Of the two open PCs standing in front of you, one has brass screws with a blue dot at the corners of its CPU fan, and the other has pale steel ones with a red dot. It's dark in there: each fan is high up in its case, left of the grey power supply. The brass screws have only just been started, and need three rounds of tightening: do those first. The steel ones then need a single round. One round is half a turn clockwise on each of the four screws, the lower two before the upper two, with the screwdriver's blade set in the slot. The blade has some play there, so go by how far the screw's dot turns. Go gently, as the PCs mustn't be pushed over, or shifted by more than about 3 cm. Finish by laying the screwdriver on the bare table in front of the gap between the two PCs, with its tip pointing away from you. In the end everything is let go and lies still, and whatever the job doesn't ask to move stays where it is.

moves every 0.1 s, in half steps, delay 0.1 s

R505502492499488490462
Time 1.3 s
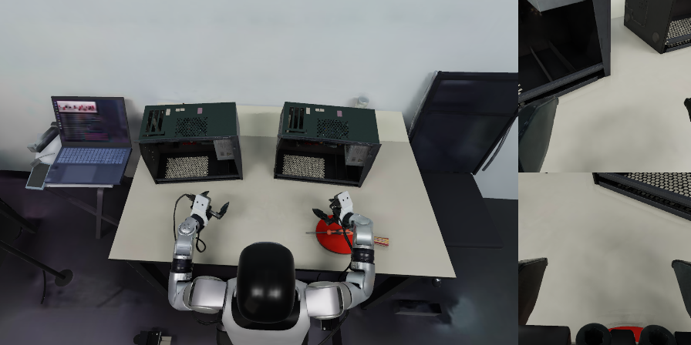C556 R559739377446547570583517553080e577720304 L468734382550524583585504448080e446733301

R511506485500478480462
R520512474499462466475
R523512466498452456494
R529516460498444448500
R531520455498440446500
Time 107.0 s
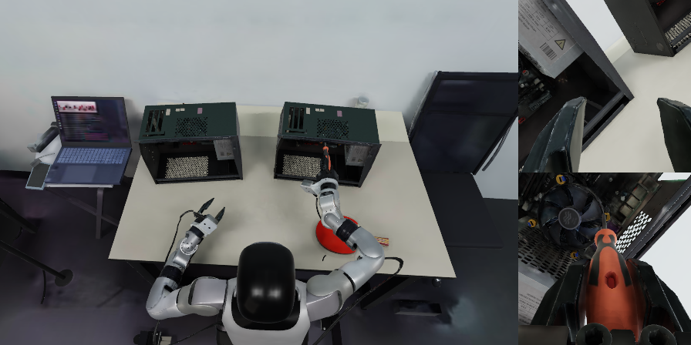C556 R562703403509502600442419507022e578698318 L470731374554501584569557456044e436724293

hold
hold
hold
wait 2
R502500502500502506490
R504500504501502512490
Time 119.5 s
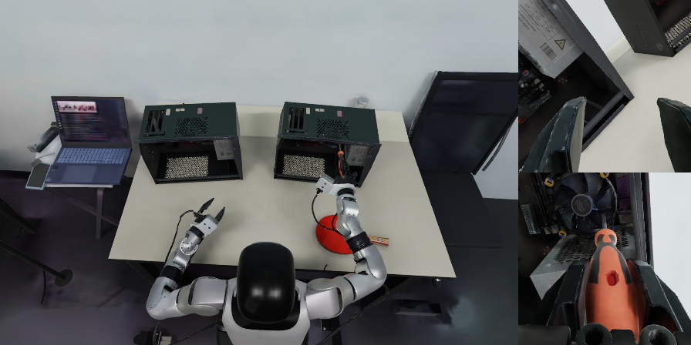C556 R575705399508502600501400502022e581706309 L470731374554501584569557456044e436724293

R535490507493506388490
R531488508496506394490
R533486507498508398490
R527480512501508434490
R523476514506508469490
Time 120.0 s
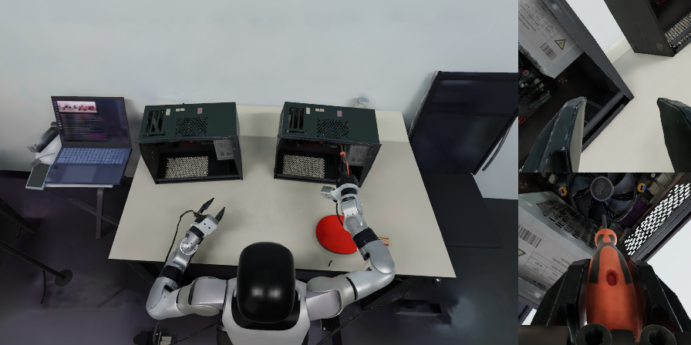C556 R577707399505505600430429507022e583699309 L470731374554501584569557456044e436724293

R525470510508510495490
R521468508510508501490
R519464507510508503490
R519462507512508503490
R516462505512508503490
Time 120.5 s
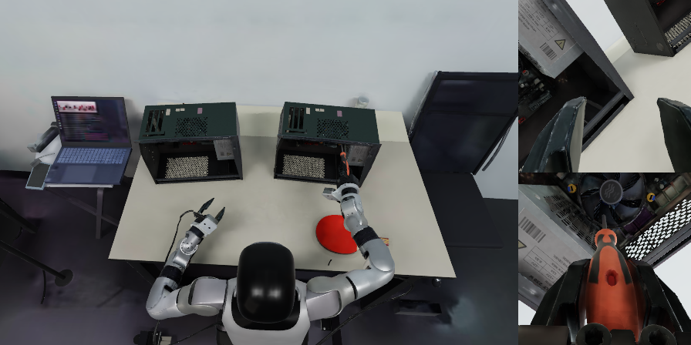C556 R578708400505506600428431508022e583698310 L470731374554501584569557456044e436724293

R516462505512508503490
R514468505510508501490
R510478503506506502490
R506490502
R502496500
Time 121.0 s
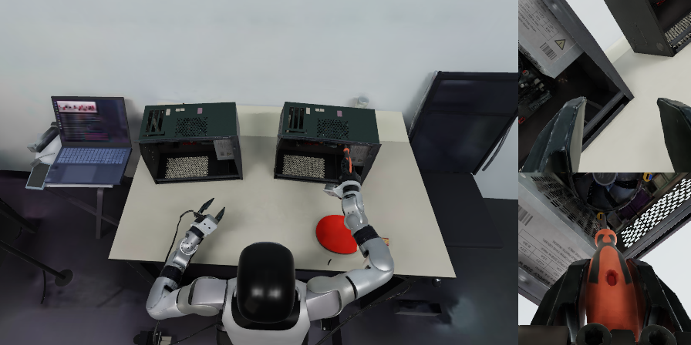C556 R580704401509502600429430507022e582698310 L470731374554501584569557456044e436724293

hold
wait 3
R500502502500498496490
R502504504498500494490
R500504504498498494490
R498504502
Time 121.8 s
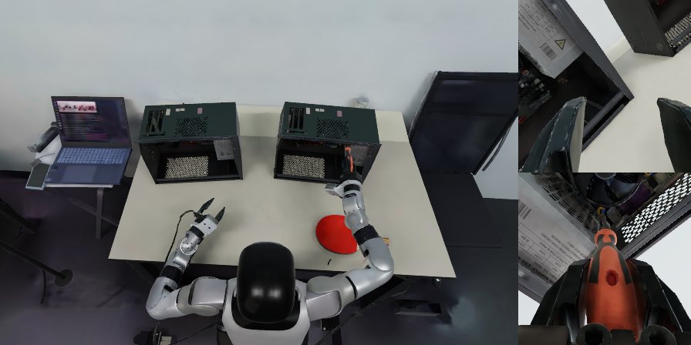C556 R581703401509501600428431508022e582698310 L470731374554501584569557456044e436724293

R498506500
hold
hold
hold
hold
